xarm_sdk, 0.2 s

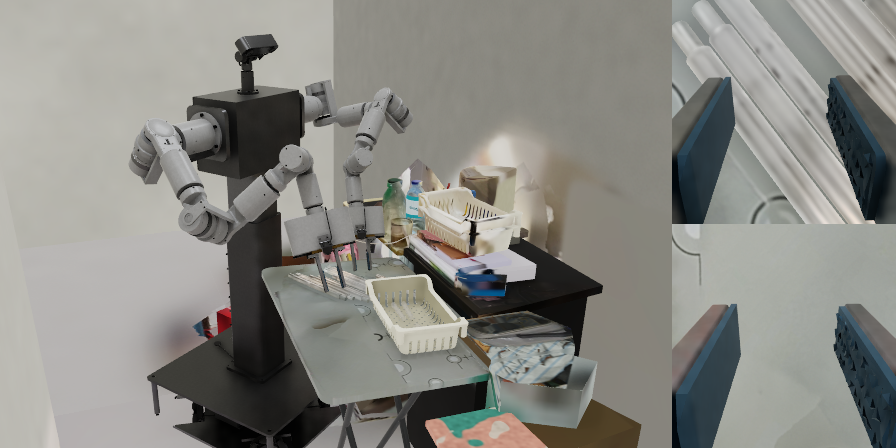R 564 -345 169, 45 -20 -87, -66 -73 -17, 34. L 435 -8 64, 39 -41 -82, -72 -70 0, 36. Camera 1381 -1537 856, -53 78 -34, 83 56 0
right.set_servo_cartesian([563.5, -344.6, 169.1, -168.9, -27.3, -47.5])
right.set_gripper_position(311)
left.set_servo_cartesian([435.3, -7.6, 64.2, 179.7, -34.5, -45.6])
left.set_gripper_position(329)

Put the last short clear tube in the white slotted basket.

right.set_servo_cartesian([563.6, -344.5, 169.3, -168.9, -27.3, -47.5])
right.set_gripper_position(313)
left.set_servo_cartesian([352.3, 35.5, 53.0, 179.6, -23.5, -49.1])
left.set_gripper_position(326)
